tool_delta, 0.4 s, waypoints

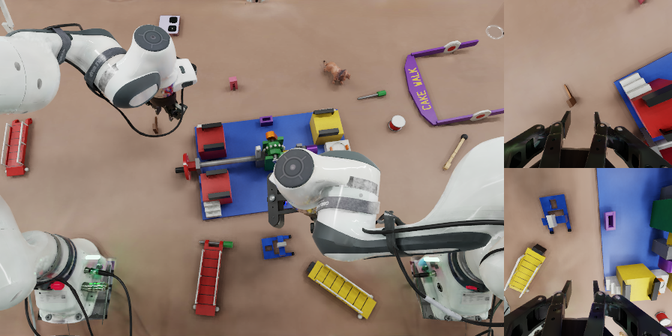R 163 871 213, 28 96 2, -4 -1 100, 35. L -262 897 509, -17 98 6, 91 18 -38, 37. Camera 1027, -1 94 35, 100 1 0

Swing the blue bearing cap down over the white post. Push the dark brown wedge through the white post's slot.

R560467503498501494500 L486483514492498477501
